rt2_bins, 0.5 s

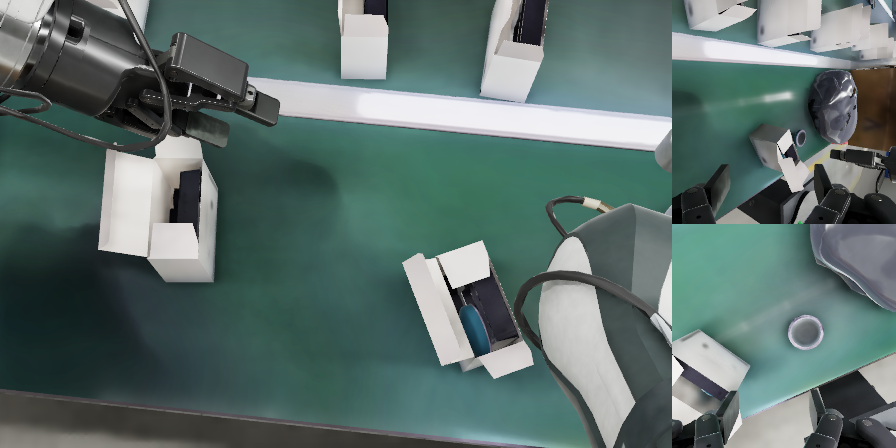R 262 -246 162, -9 4 -100, -44 -90 0, 62. L 377 76 236, -3 -79 -62, -3 -62 79, 73. Camera 122 -24 852, 28 3 -96, 11 -99 0

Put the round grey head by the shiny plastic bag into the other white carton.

0 126 109 90 132 134 172 78 128 128 128 128 128 128 48
